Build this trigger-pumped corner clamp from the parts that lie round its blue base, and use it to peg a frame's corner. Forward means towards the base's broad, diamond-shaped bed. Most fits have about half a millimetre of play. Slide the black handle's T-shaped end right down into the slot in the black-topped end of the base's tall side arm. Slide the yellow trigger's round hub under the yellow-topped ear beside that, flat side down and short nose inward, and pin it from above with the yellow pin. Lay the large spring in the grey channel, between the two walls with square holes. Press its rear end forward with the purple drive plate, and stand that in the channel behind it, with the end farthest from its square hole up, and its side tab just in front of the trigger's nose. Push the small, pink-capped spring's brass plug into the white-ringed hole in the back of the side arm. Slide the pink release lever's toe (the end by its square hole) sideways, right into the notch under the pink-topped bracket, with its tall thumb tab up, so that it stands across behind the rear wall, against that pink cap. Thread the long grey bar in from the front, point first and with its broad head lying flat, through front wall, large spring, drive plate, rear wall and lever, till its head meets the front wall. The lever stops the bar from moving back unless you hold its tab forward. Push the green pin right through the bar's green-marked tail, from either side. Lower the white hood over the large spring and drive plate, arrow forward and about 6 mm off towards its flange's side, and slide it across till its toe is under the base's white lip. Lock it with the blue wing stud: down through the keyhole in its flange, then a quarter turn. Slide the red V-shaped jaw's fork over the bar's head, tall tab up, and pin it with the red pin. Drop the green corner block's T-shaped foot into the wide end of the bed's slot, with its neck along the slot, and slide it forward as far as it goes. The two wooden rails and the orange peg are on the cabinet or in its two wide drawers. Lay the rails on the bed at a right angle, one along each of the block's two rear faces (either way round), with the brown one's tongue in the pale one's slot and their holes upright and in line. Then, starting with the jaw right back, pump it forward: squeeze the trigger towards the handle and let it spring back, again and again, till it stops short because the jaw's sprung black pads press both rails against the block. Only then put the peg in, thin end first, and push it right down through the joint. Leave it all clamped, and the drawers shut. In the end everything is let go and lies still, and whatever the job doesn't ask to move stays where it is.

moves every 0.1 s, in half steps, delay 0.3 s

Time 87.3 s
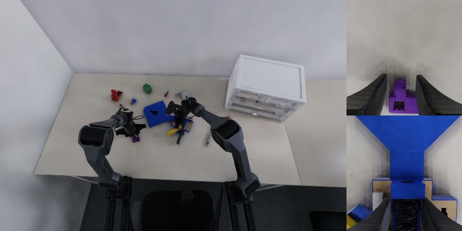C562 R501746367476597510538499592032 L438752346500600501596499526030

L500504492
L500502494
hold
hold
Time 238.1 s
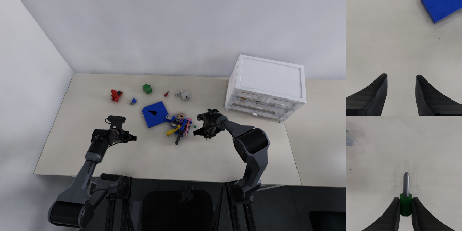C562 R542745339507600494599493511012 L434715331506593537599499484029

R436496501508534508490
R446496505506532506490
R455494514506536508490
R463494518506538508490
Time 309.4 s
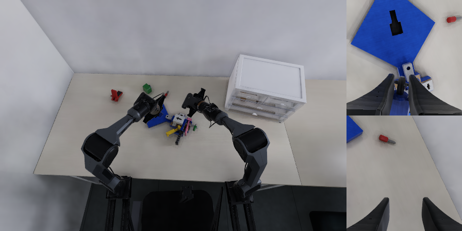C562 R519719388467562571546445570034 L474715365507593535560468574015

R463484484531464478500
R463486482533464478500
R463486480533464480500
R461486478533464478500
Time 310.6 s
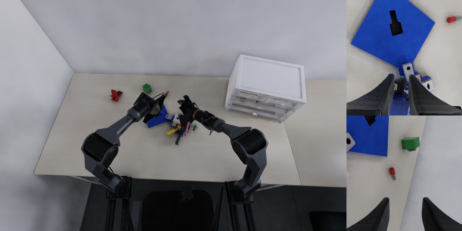C562 R504717378444546569479412542034 L474715365507593535560468574015

R462484460537464486500
R462484456537464486500
R464484454537466488500
R463486450537466488500
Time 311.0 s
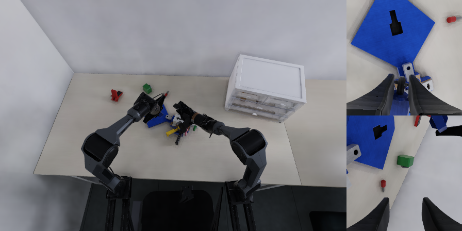C562 R499717372435541564463409520034 L474715365507593535560468574015

R466486452536468490500
R472486455532472492500
R476486461526476495500
R483488475518484497500
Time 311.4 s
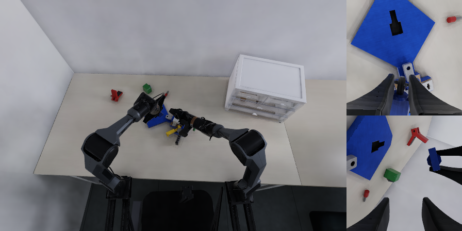C562 R493715364425534557453412491034 L474715365507593535560468574015

R485488481514486499500
R487490481514488499500
R487490479514488501500
R487492479512488499500
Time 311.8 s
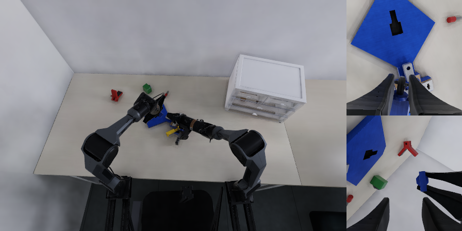C562 R489715359420531552452416475034 L474715365507593535560468574015

R487490479512488499500
R487492479512488499500
R489492483510490501500
R491492488508494502500
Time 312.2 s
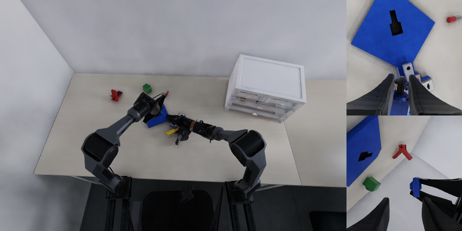C562 R488714357418529549452419467034 L474715365507593535560468574015

R496492494
R496494494
R496494496
R496494496
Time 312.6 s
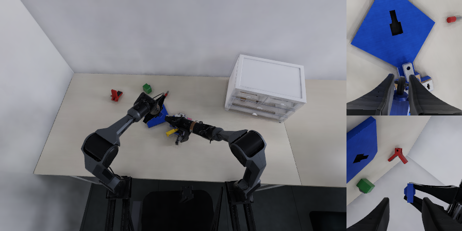C562 R487714355416527546453421461034 L474715365507593535560468574015

R498494498
R498496500
hold
hold
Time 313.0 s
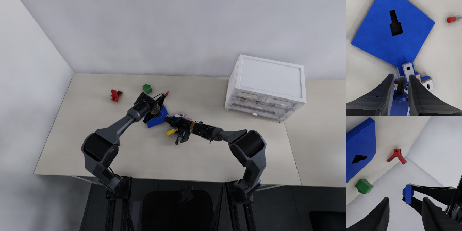C562 R487713354415527546453421460034 L474715365507593535560468574015

hold
R486502507
R473504511502502502500
R477504511
R477510515
R477512517502502500500
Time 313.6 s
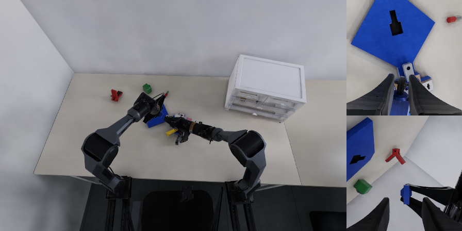C562 R486713354415526546454421460034 L474715365507593535560468574015

R479510515
R481512513
R483510515
R483512515
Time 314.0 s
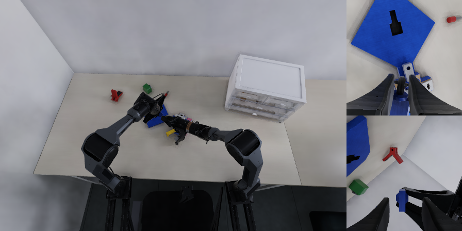C562 R482713355415524547455421459034 L474715365507593535560468574015

R483512515
R483514515
R485516515
R491516512
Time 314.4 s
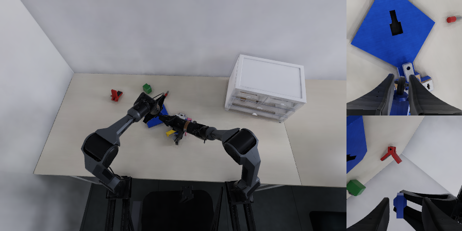C562 R479713356415523547456421458034 L474715365507593535560468574015

R495516510498502494500
R496514508
R498514508
R498514506
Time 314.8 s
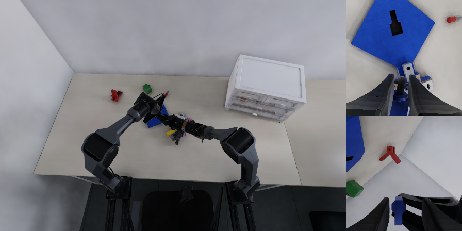C562 R477714358415522547456421457034 L474715365507593535560468574015

R498512508
R500510506
R500508504
R500504502
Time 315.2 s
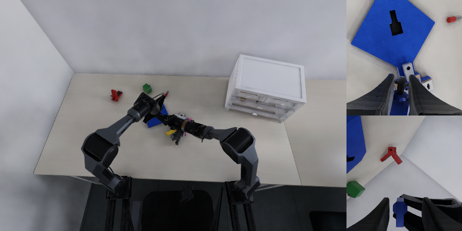C562 R477714358415523547455421458034 L474715365507593535560468574015

hold
hold
R500500500500500500466
R500500498500500500466
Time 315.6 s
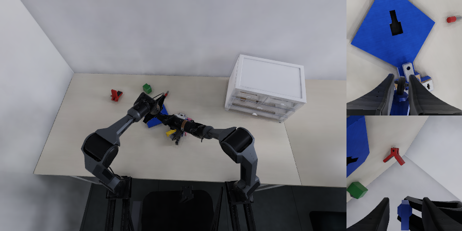C562 R477715359416525547454422459034 L474715365507593535560468574015

R500500498500500500481
R500500500500500502493
R500500500500500502493
R500498498500500500493
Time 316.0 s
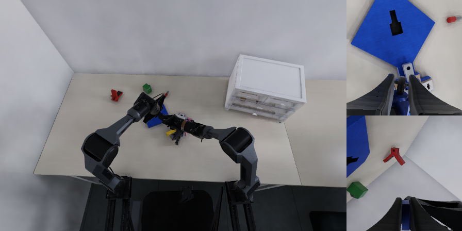C562 R477715359416525547453422459008 L474715365507593535560468574015

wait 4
L500500500500500500514
L500500500500500500512
L500500500500500500507
hold
hold
hold
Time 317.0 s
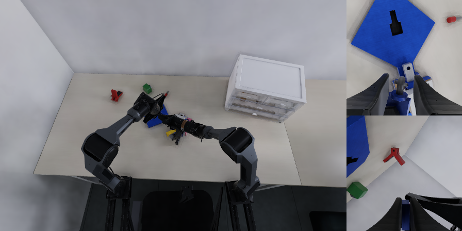C562 R477715359416525547454422459008 L474715365507593535560468574025

L498482494
L495464486
L495448478
L495436476
L499452484
L501470490
L502486494
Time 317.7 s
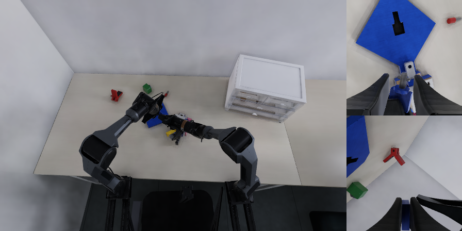C562 R477715359416525547454422459008 L473711364506594535559469574025

L504488496
L504488498
L504488498
L502492498
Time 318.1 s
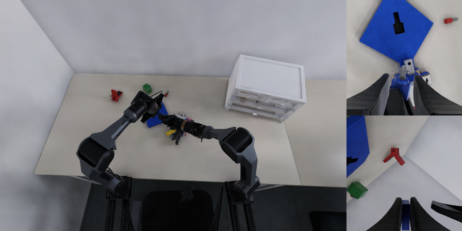C562 R477716358416525547454422459008 L473707362506594535559469574025

L502494498
hold
hold
hold
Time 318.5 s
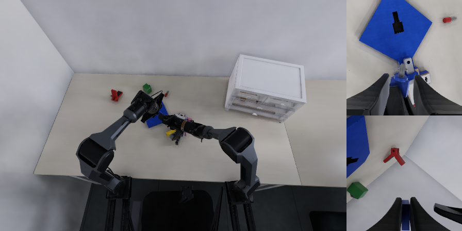C562 R477716358416525547454422459008 L473706362506594535559468574025

hold
R503498526490512503493 L481494523502514504500
R509496550480524503493 L462490546505530510500
R506494548480522503493 L462492544503526510500
R507488552478526505493 L456500550503530512500
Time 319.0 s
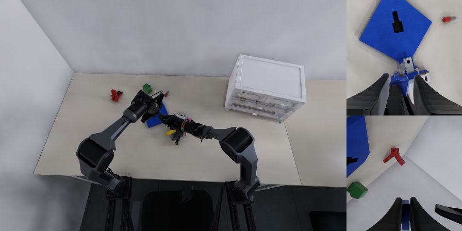C562 R477716359416526548453422459008 L474706362507593535560468573025

R507484554474528507493 L449508555501532514500
R506486546478524507493 L458512546501528512500
R506484544476524509493 L454518550499528512505
R508482542477526511493 L451524557499530512505
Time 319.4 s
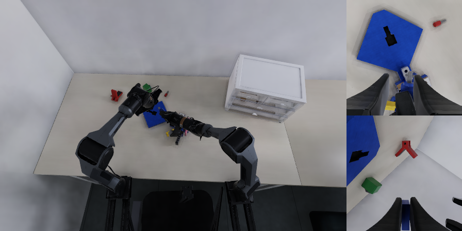C562 R479716366423532555448419474008 L468703369509593537573469561025

R506482538479524511493 L455526552499530512500
R506482536477524511493 L449530555499530512505
R506480534475524513493 L445532557499530512505
R506480532477522513493 L445532555499530512500
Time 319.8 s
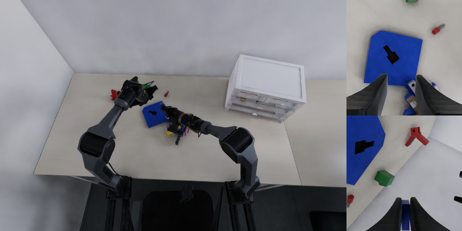C562 R480716371429537560447416489008 L462704376510593536583473549029

R505480528477522513493 L439534551501530512505
R505480526477524513493 L437534551501530512505
R505480524477522515493 L434534549501530510500
R505480520475522515493 L432534549503530510500
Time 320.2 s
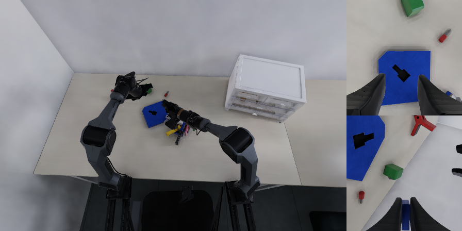C562 R482714377436543564451413509008 L452708386510594534593479531035

R503480518475522515493 L428536546503530510500
R503480514475520515493 L426536546503530510500
R505484514475520515493 L422538544503530510508
R507490514475520515493 L422538540503530510508
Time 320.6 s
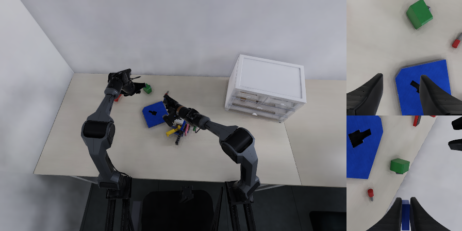C562 R483713379442547566457413525008 L443712393511594533597483516039

R509492514475520513493 L420538536503530510500
R505494512482514509493 L443530523502520506500
R509500514482514509493 L443530521502520506505
R513506515480516507493 L435532521504522506505
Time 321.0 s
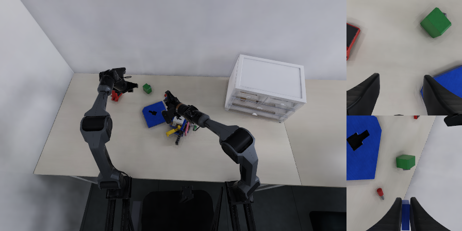C562 R485713381447554565467416543008 L430717401512594533599489496046

R519512517478518507493 L425536526506526508500
R515512517482514507493 L437532519504518506500
R517520515480516505493 L435532517504518508500
R519526515478518505493 L427532518506520508500
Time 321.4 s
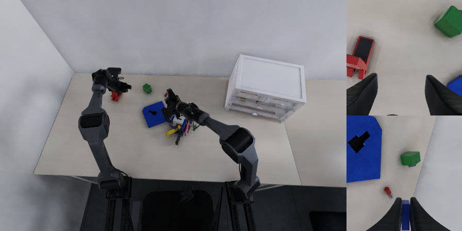C562 R486712382450559563474420554008 L420721405514593534598492481051

R523530515476520505493 L419536520506526510500
R519524515480516505493 L433532513504518508500
R523528515476518505493 L460522506502508504500
R527534513468524508493 L484514501
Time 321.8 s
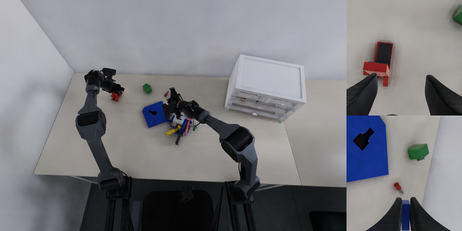C562 R489715383454565561481426565008 L410725408514593535595497469051

R530540508460530510493 L498510502
R532544504458532510493 L498510502
R530542500456532510493 L498510502
R528540499456530510493 L498510502
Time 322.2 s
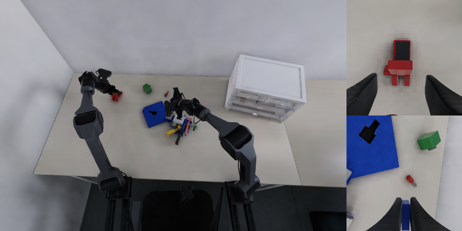C562 R493720383459572555489436576008 L403727409514592536593501463051

R526536495457530512493 L496508502
R526536493459532512493 L496506502
R523532489456532510493 L496502502
R521530487456530510493
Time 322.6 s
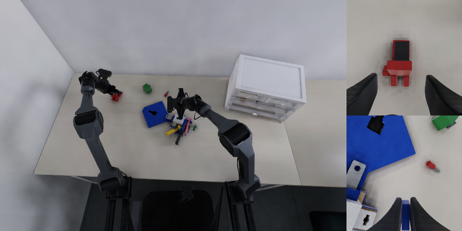C562 R498726382464582544506455589008 L403728409514592536593500463051

R519526485456530510493
R517524485458528510493
R511518489470520508493
R508518494480514507493
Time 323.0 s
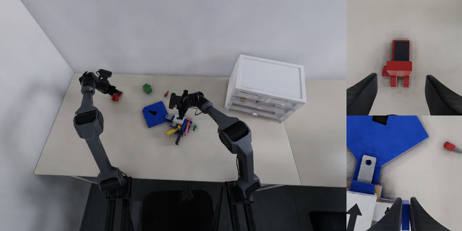C562 R502730379466589530523477595008 L403729409514592535593500463051

R504518498486510505493
R502520500488508505493
R504524498488508503493
R504524500488508503493
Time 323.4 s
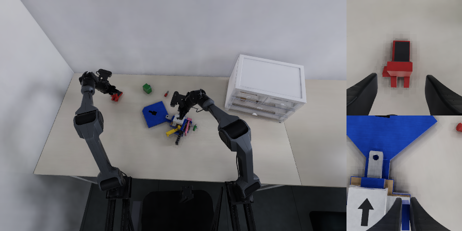C562 R504732377465592520533492594008 L403728409514592536593500463051

R504522500490508503493
R502516502492506502493
R502510504494504502493
R502508504
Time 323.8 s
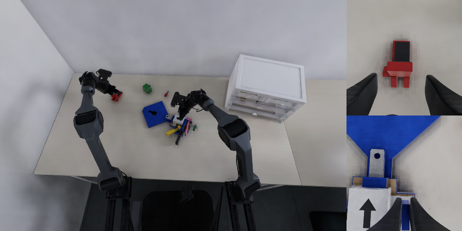C562 R504735376464592517535497594008 L403728409514592536593500463051

R502506504
R500506506
R500504506
R500504504
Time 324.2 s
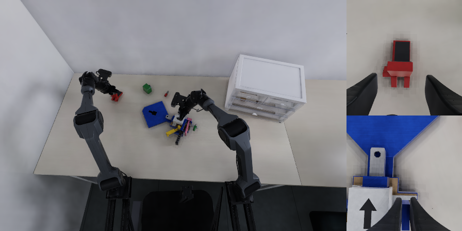C562 R504736376464592515537499593008 L403728409514592536593500463051

hold
hold
hold
hold
